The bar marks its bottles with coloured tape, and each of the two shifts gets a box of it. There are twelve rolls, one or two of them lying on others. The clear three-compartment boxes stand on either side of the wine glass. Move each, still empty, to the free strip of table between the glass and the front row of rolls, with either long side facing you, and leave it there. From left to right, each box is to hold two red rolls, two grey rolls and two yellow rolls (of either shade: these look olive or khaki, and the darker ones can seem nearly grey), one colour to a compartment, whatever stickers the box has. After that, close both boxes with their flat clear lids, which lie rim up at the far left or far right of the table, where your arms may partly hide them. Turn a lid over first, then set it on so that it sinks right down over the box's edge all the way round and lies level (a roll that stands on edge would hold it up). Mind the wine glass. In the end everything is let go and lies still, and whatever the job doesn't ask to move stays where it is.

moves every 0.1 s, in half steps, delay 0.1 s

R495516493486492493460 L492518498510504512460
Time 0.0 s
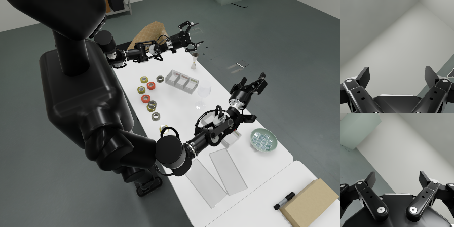C555 R594625389558478578542426447088e506643301 L545619463594466506470429564087e425641441

R489534487473486486460 L486536497519506524460
R490550477460482481460 L477552501528508533460
R484558474453478478473 L475562496532512539473
R487556468451478477485 L471564499535512541485
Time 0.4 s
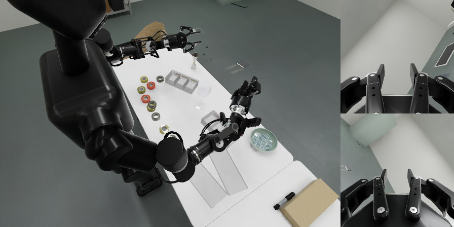C555 R590633387546490588539413470040e508640295 L542628462599483496488416553040e419638445

R489556469453478478494 L471564499535512541494
R488554471454478476500 L471562499535512541500
R488556471454478476500 L472560497535512541500
R485554472453476478500 L472558497534512538500
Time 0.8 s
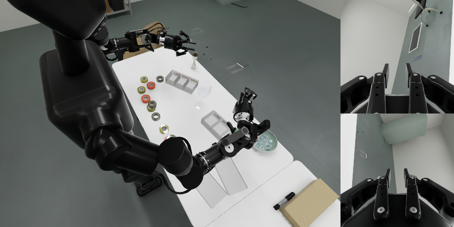C555 R587646382531515594525403508030e513634289 L535642462598517487520407530030e413631452

R485554472453476478500 L474558498534512538500
R487550473454476476500 L474558498533512540500
R487552473454476476500 L474556498533512540500
R487550473454478476500 L474556498536512539500e517450520
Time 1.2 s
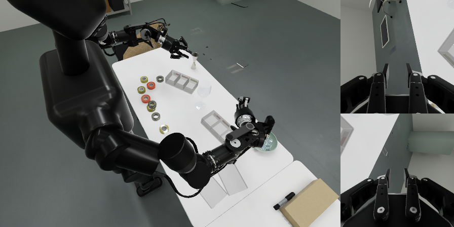C555 R583659376519544588504410544030e517627288 L529656461587548487549413504030e413624456

R486550475454478476500e515462497 L474556498536514539500e525448517
R483550476454476476500e515462501 L474554498532514537500
R487550473454474476500 L479548498531510536500
R484550474453474478500 L481546497526510532500
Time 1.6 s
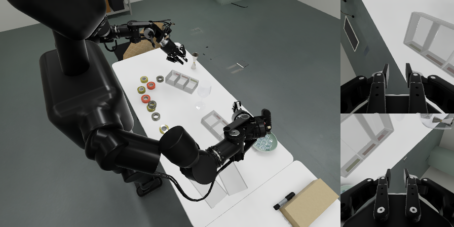C555 R580671370515569571480432570030e520620288 L523668461568573494571432480030e418615459

R483550477455476479500 L483540498525510529500
R481550481456474477500 L483540502525508529500
R480554478454474476500e510478516 L484536501526510527500
R479554480453474478500e509476521 L481538501528510528500
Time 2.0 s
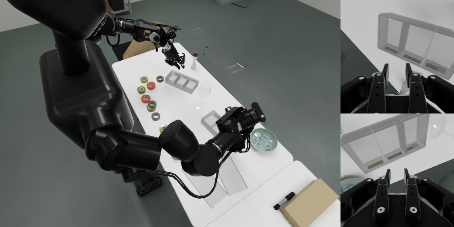C555 R576683364518587547458464583030e521618291 L518678461550586505582455465030e428605458

R483550476454474476500 L479542501529510531500
R487538486465480481500 L481546501530512534500
R487532491472484488500 L481546501532512535500
R493516496486492493500e505480516 L485538503527510530500
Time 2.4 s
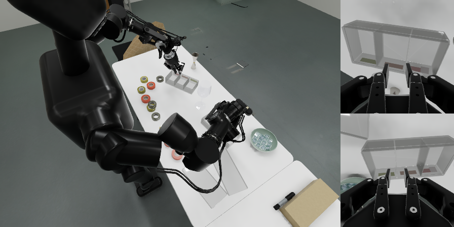C555 R574693359526594523442496581030e522615295 L513688460529594519586483453030e441596452

R495504502e508472506 L488528505524510524500
R504492500 L495512506514506512500
R504494500
hold
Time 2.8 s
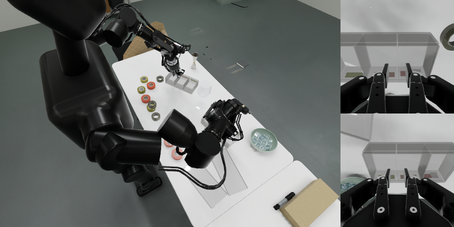C555 R573694359527594520440500580030e523613297 L511694461518594530585501447030e452594442

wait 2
R506520505 L504520505
R511540508 L508540511
R509546509 L503548511
R505544507 L503542511e519530476
